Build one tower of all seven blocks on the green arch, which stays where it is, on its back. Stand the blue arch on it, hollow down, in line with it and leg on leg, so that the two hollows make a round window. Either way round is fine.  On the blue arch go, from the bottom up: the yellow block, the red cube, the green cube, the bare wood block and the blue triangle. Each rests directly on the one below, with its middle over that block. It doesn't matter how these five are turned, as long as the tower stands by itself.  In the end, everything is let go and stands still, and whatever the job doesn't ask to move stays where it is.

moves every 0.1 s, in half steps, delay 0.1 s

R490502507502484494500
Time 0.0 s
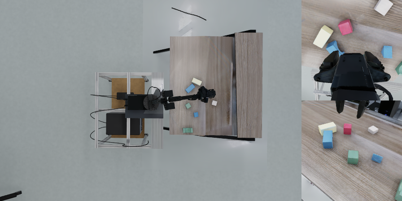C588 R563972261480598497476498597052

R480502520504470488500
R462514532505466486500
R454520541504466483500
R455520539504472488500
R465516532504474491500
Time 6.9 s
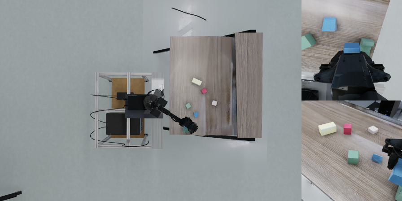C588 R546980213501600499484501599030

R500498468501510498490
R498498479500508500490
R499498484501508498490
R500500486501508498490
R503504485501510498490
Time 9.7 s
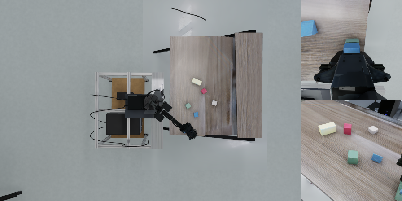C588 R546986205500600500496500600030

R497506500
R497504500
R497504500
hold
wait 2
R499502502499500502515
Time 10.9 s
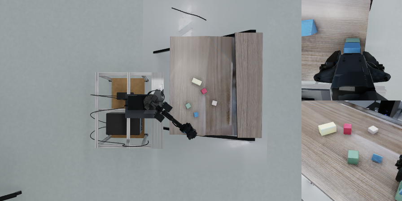C588 R546987205500600501496499600044

hold
R502474501500500500508
R502452501500500500508
R504448515500506500500
R510446524497512498500
R510462549498510499500
R514476569498506499500
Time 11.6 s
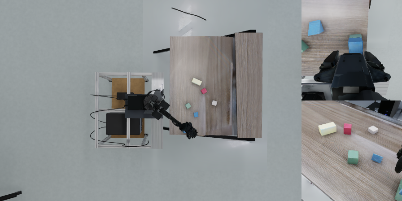C588 R546979208499600502504498600051

R511484564500502500500
R508494567500502500500
R509500573500506500500
R512502580500504500500
R510498551
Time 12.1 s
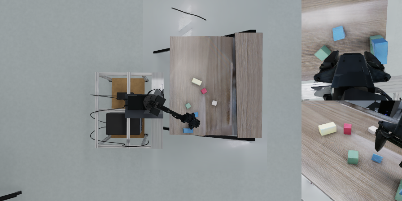C588 R549977223500600501513499599051

R510498551500498500500
R511502564500506500500
R513504578498504499500
R509500553
R509500553498498499500
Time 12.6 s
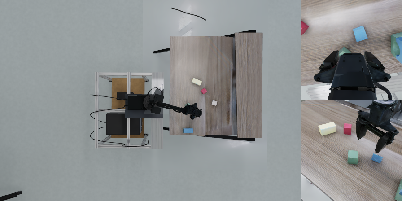C588 R552978238499600502519499598051

R511502564498506499500
R513504575500502497500
R510500551
R510500551498500499500
R513504564500506500500
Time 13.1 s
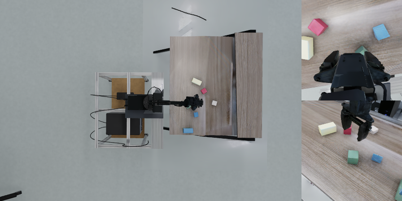C588 R553978251500600501524499597051

R514508576500502500500
R507504552
R509504553498500499500
R512504565500506497500
R514506574501504498500
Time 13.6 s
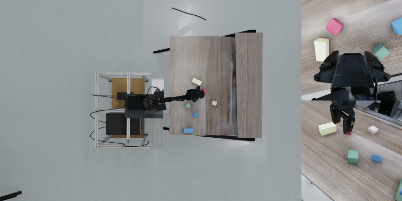C588 R555979264499600501531500595051

R507504552
R507506545500500500500
R509508543498504499500
R507510542498502499500
R504508535500500500500
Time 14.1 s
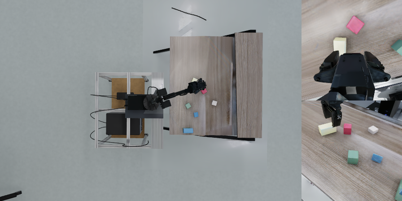C588 R558981276499600501536500593051

R506506529501502498500
R504504518
R502506514
R505508513500502497500
R505510513498504499500
